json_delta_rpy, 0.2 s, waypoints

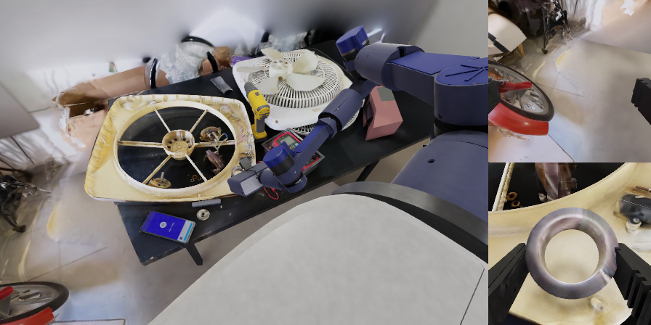R 351 -340 97, 71 -4 -70, -14 -99 -8, 47. L 591 418 54, 83 -2 -56, 0 -100 3, 82. Base. Head -43 53. Camera 23 -54 739, 44 -41 -80, -68 -73 0

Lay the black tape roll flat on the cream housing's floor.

{"right": {"position": {"x": 10.0, "y": -5.1, "z": 1.9}, "grip": 0.02}, "left": {"position": {"x": -0.1, "y": 0.1, "z": 0.2}}, "base": {"forward": -0.4, "left": -0.2, "turn_left": -0.1}, "head": {"pan": 0.0, "tilt": -0.1}}
